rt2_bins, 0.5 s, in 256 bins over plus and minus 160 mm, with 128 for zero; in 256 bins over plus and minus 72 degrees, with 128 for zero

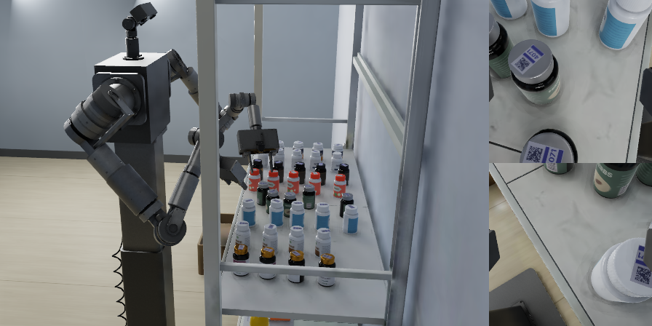R 350 -28 145, 36 56 -75, 84 -54 0, 67. L 430 103 156, 18 -67 -72, -96 -27 1, 68. Camera 558 -1776 867, -10 93 -34, 99 10 0

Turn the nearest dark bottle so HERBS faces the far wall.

0 119 134 130 149 115 127 44 122 139 126 149 135 128 39
